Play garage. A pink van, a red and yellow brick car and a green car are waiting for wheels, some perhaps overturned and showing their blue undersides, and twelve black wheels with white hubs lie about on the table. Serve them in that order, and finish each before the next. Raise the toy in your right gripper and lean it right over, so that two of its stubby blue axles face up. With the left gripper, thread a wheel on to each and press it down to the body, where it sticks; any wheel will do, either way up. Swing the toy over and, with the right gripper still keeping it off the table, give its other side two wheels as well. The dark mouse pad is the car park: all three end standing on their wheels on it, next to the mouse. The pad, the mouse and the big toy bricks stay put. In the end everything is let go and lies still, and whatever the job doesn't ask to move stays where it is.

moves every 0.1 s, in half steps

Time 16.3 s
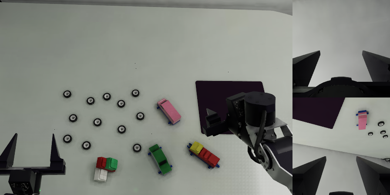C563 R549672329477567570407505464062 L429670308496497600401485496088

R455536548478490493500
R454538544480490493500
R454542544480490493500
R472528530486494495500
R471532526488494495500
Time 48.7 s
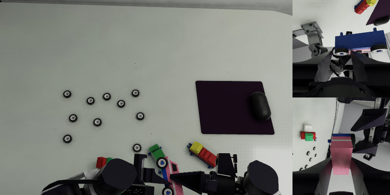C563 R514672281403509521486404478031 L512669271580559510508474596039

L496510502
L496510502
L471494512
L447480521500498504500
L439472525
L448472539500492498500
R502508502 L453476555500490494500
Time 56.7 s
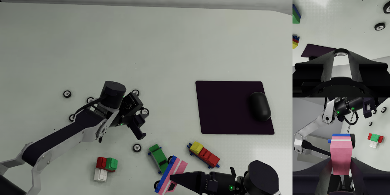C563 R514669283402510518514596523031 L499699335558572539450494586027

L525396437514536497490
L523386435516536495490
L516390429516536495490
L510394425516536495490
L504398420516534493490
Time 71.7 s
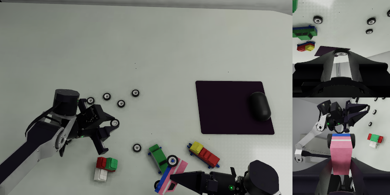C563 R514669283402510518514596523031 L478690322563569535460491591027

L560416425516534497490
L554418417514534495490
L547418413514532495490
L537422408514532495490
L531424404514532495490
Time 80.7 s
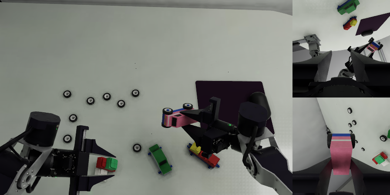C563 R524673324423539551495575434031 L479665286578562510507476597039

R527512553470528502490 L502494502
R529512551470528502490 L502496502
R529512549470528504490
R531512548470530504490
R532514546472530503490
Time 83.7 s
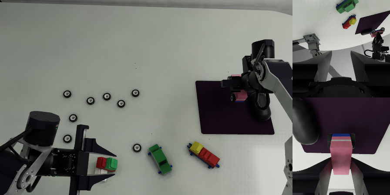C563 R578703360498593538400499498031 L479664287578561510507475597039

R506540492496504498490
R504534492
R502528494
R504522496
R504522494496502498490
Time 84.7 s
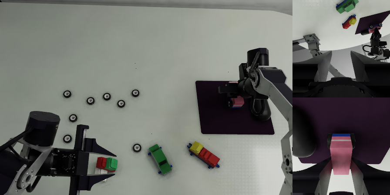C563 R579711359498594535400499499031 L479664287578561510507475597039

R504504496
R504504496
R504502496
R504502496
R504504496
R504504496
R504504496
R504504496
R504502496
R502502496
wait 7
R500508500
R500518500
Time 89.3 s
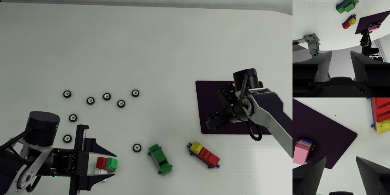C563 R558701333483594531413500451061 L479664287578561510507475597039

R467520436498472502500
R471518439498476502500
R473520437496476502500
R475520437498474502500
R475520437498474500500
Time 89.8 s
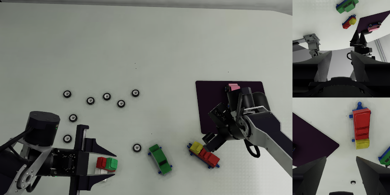C563 R552703320476593527425500433061 L479664287578561510507475597039

R486514461498484500500
R488512469496488502500
R488512471498488502500
R488514467498488500500
R488512471498488500500
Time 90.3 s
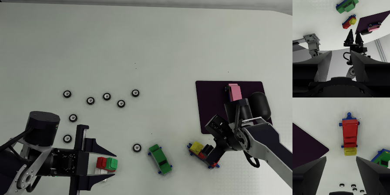C563 R549705314473593524432500426061 L479664287578561510507475597039

R491510476498490500500
R493508478498492502500
R493510478498492502500
R493510480498492500500
R491510480498492500500
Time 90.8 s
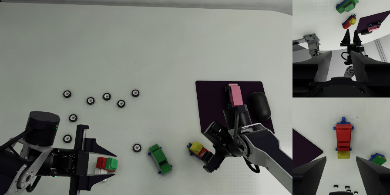C563 R548707310472593523436500423061 L479664287578561510507475597039

R493506486498494500500
R497506490
R498504494
R498504494
R498504494
R498504494
R498504494
R498504494
R498504494
R498504496
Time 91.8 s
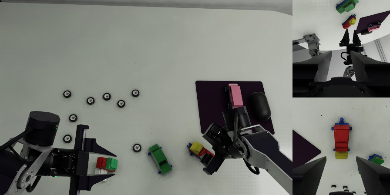C563 R548707309471593523438500422061 L479664287578561510507475597039

R498504498
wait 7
R500526500
R500550500
R502558496
R502546494
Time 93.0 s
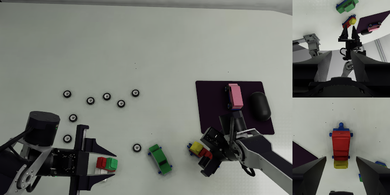C563 R547714309471593522438499422061 L479664287578561510507475597039

R500528498
R500516500
R500508500500500502460
R500502500500500502460
R502500500502500500470
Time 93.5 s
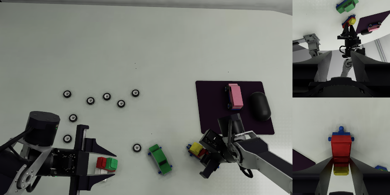C563 R547718309470593521439499421031 L479664287578561510507475597039

R502500502502500500488
R502500502500500500487
R502500502500500500487
R502468502
R502434502
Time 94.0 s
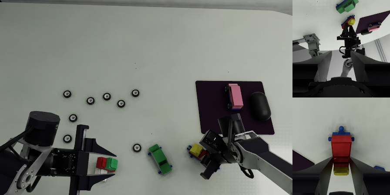C563 R547716307471594519439497421031 L479664287578561510507475597039

R500408508
R499400514508502502490
R501436512506502500490
R501470510
R500494504
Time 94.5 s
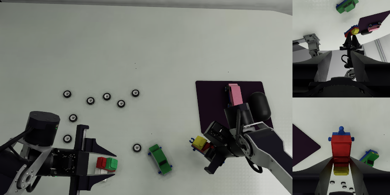C563 R547702308470593522439499421031 L479664287578561510507475597039

hold
hold
R502498502
R502498502
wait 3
R486494505503510512490
R472490507505520524490
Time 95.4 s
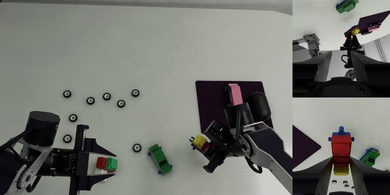C563 R546701309468592524434497425031 L479664287578561510507475597039

R462486508508522532490
R462486504506522532490
R464486500506520532490
R464484498504518532490
R464480496502518534490
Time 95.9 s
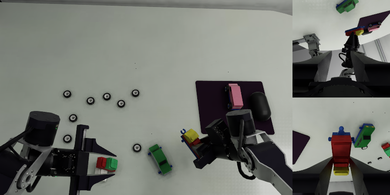C563 R537697310450579535424479439031 L479664287578561510507475597039

R464478494502516536490
R466476492500514536490
R467476488498512536490
R471478488498508530490 L487516523498492502507
R477482485497506524490 L474530545496482504507
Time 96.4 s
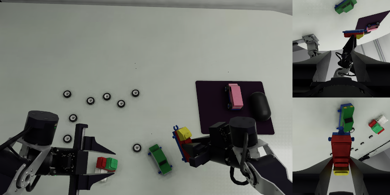C563 R529692309435563541426456450031 L478665289578561513504474596043

R479484487497506522490 L465542562492476504505
R485488489499502516490 L472538546492482504500
R485488487499500518490 L468540542492484504500
R483484487497502522490 L462542546492480504500
R483480485497502522490 L455550554488476505500
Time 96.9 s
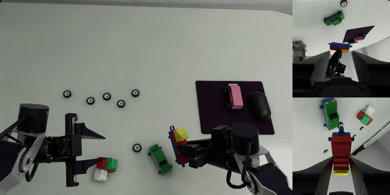C563 R525688306426553542433442454031 L471672300574563522490477597046

R487486487497502516490 L464540540490482503500
R487486485497500516490 L460542534490482503500
R485482481495500520490 L452546537492480502500
R483480477495498524490 L444552541490476503500
R487486483497498516490 L458540530490482503500
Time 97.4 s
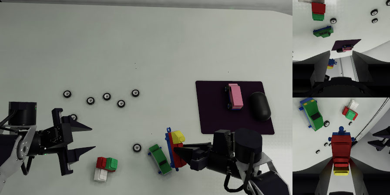C563 R521684303419542541442430459031 L462680309569566530476482595046

R489488481495498516490 L455540524490482501500
R487482477493498520490 L447546525490480501500
R487480473493496522490 L437554527488476501500
R491486480497496516490 L453542519490482501500
R491486478497496516490 L453542515490482501500
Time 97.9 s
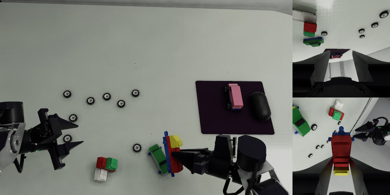C563 R518680298413532538454419463031 L451688314564568536462487592046

R489484473493494518490 L445546513490480501500
R488482467491492521490 L435554511490476501500
R493488474495496514490 L450544507490482499500
R495488472495494514490 L450546503490480499500
R494484466491492519490 L444550501490478499500
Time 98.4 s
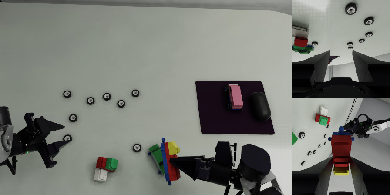C563 R516676292408521532468411468031 L439697317558570542448491585046

R494482466491490519490 L440554497490476499500
R495488472495492512490 L452544497490482499500
R495492474495494510490 L470544498492488498500
R497492474495492510490 L482544501494490498500
R499492476497492510490 L490544497494492498500
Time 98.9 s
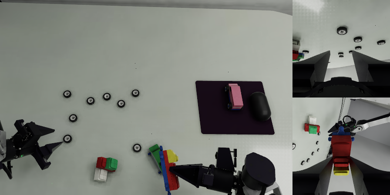C563 R514673286404513525480406474031 L431706318553571546439494579046

R499494482496494508490 L494538494494494498500
R499496484498496506490 L494532496494494498500
R499496486498496504490 L494528496494496498500
R499496486498496504490 L496524496494496498500
R499496486498496504490 L496524496496496498500
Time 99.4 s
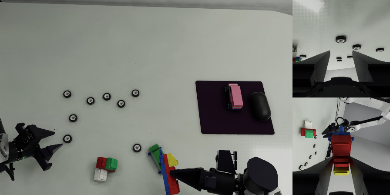C563 R514672284403510523484404476031 L430711318553571547437496578046

R499496486498496504490 L496524496496496498500
R499496486500496504490 L496522496496496498500
R499498490 L498516496496496498500
R500500494 L500510496
R500502496 L500506494
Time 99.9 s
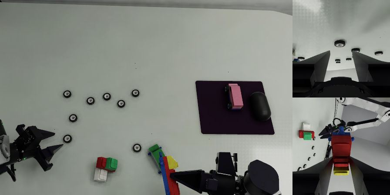C563 R514671282403508521487404477031 L429714319552571547436496576046

L500506494
R500500496 L500506496
R500500496 L500506496
R500502496 L500506496
R500502496 L500504496
R500502496 L500506496
R500500496 L500504496
R500502496 L500504496
R500502496 L500504496
R500502496 L500504496
R500500496 L500504498
R500500496
R500502496
R500502496
R500502496
R500502496
R500502496
R500500496
R500500496 L515518511
L529534522
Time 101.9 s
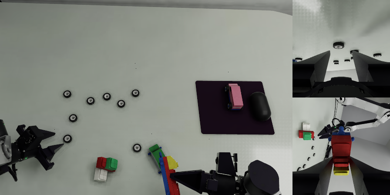C563 R514671282403508521487404476031 L430716320551571548434497575046

L535536520
L533532512
L522522509
L516514503
L508508500498502500468
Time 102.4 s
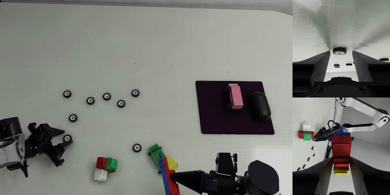C563 R514671282403508521487404476031 L435721323552572547435497576041

L504502500498502500468
L502500500500502500480
L502500500500502500488
L502500500500502500489
L502500500500500500489
L510456501500504500490
L516412505502508500490
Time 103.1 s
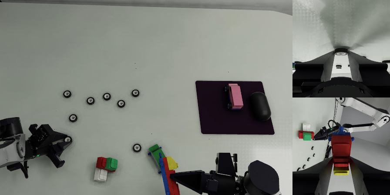C563 R514671281403508521487404476031 L436719321553573543435502576027

L545388518510518503490
L568386528520526505490
L557428517514522503490
L526466509508510502490
L506490504
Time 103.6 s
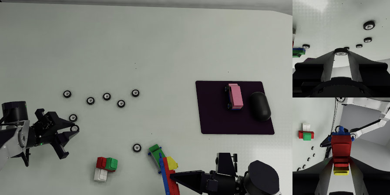C563 R514671281403508521487404476031 L445704324557571542445495583027

L502496500
L502494500
L502494500
L502494500
L502496502
L502496502
L502496500
L502496500
L502496502
L502496502
L538466500506514502490
L574438498510526501490
L598416493516534499490
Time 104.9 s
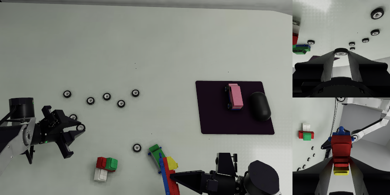C563 R514671281403508521487404476031 L452698324560571538453493588027

L601410487518536499490
L599412473516536499490
L596410465516534499490
L592410455516532497490
L589410449516534497490
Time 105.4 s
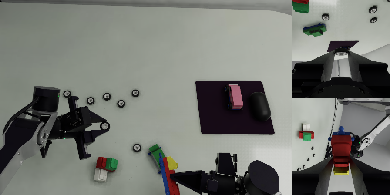C563 R514671281403508521487404476031 L473680317569567528477484596027

L583412438514534495490
L578412432514532495490
L572414422514532493490
L570416416514532493490
L564434425512526495490
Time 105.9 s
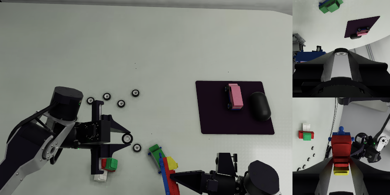C563 R514671281403508521487404476031 L489664302576563516499477597027

L561452435510520495490
L555466441508518496490
L540476458506514496490
L534488470504508498490
L533500476
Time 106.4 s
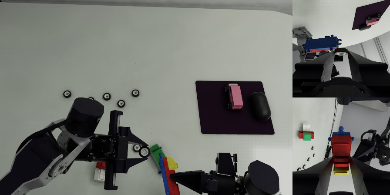C563 R514671281403508521487404476031 L499659293578562512506474596027

L533504476
L527506479
L521508481
L517508483
L515506485
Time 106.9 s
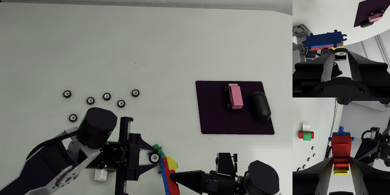C563 R514671281403508521487404476031 L505660289579561512507473596027

L515506487
L515506489
L515506489
L510504491
L504502494
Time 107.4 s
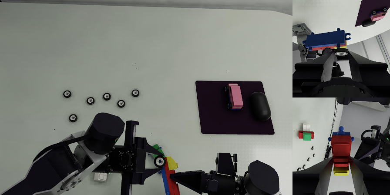C563 R514671281403508521487404476031 L507661288579561511507473596027

hold
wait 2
L504500494500500498490
L505500490
L503500490
L502498494
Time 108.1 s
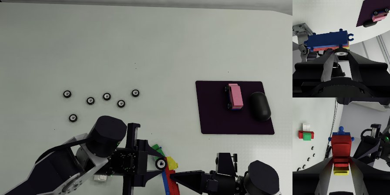C563 R514671281403508521487404476031 L508662286579561511507474596027

L500496498
L500496498
L500496498
L500496498
L498496498
L498496498
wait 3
L500508504
L500518508
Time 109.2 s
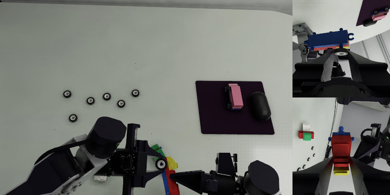C563 R514671281403508521487404476031 L508661286579560511507473596027

L498526508
L494526508
L494526508
L492522508
L492520508
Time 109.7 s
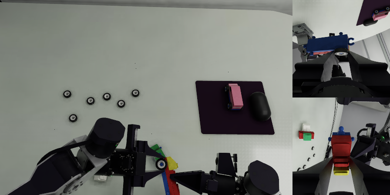C563 R514671281403508521487404476031 L508664287581558510507473596027

L492516506
L496504504
L500494500
L500496502
hold
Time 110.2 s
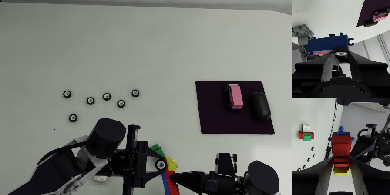C563 R514671281402508520487404476031 L508664287580560511508473596027

hold
hold
hold
hold
hold
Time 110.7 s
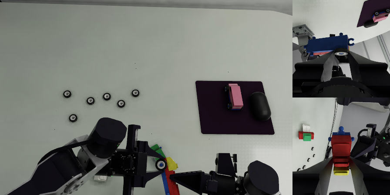C563 R514671281402508520487404476031 L508664287579560510508473596027

hold
L498508502
L496512504
L498510504500500500514
L498506504500500500514
L498504502500500500510
hold
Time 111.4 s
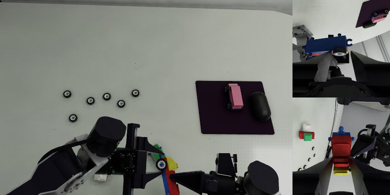C563 R514672281403508521487404477031 L508665288579560511507473596039

L500504498
L500504498
L500504498
L474490505
L451474515
L443466521
L448474535500494498507
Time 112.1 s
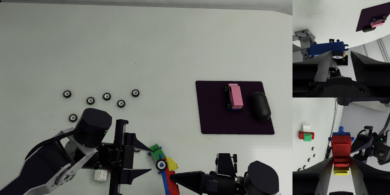C563 R514671281402508520487404477031 L500664290577563510508475597040

L446494545498492498507
L448508547496490500505
L464530546494484502500
L478550543490482505500
L486562539488484505500
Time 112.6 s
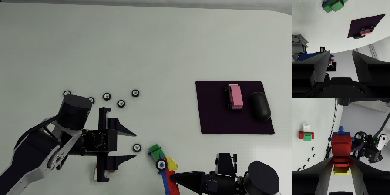C563 R514671281402508520487404476031 L491669300575564515499478598046

L488572535486482507500
L490574531486482507500
L491572524486482507500
L489574523486482507500
L487576519486482507500
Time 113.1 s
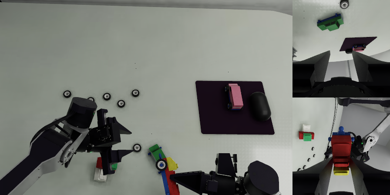C563 R514671281402508520487404476031 L488686307568570520484487598046

L487576517486482507500
L485576513486482507500
L484576509488482505500
L484570507488484505500
L490550503492490504500
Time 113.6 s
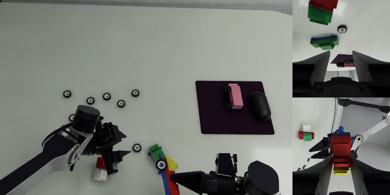C563 R514671281402508520487404476031 L485702311561576523470495595046

L498540502496494502500
L504534504498496500500
L506534500
L506530500496498500500
L508524498
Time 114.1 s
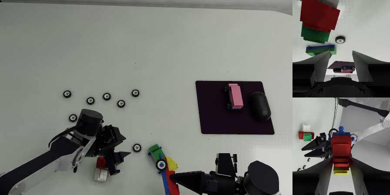C563 R514671281402508520487404476031 L484709312559577524466496594046

L508520498
L506516498498498500500
L506516500
L508514500
L506512500
